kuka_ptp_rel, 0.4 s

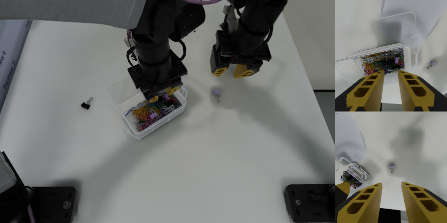R joints 33 103 75 -59 -7 33, 271 -110 89, -3 13 -99, -1 -99 -13, 37. L joints -48 107 75 -53 2 -74, 232 40 64, 3 -8 -100, 43 -90 8, 27. Camera -60 30 513, 48 -1 -88, -1 -100 0

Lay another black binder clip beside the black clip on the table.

R: GRIP(37.7)
L: PTP_REL {A1 -0.03, A2 0.20, A3 0.23, A4 -0.06, A5 -0.04, A6 -0.03}
L: GRIP(27.1)
